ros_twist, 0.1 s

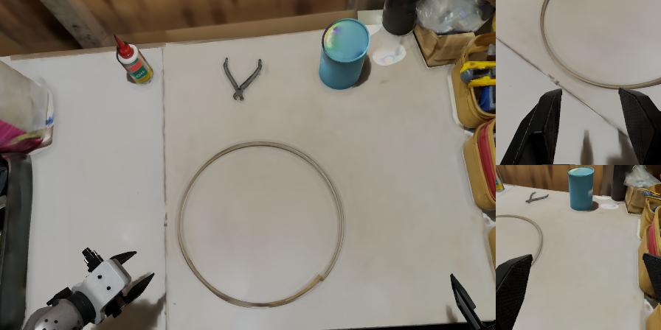R 169 -276 192, 90 37 -24, 38 -92 -1, 82. L 171 242 140, 54 -49 -69, -74 -66 -11, 42. Camera 152 -4 858, 25 10 -96, 1 -100 -10

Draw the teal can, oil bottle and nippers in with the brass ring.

right_twist: {linear: {x: 0.000, y: 0.000, z: 0.000}, angular: {x: 0.00, y: 0.00, z: 0.00}}
right_gripper: {position: 0.082}
left_twist: {linear: {x: -0.007, y: -0.094, z: -0.088}, angular: {x: 0.44, y: 0.10, z: -0.97}}
left_gripper: {position: 0.029}
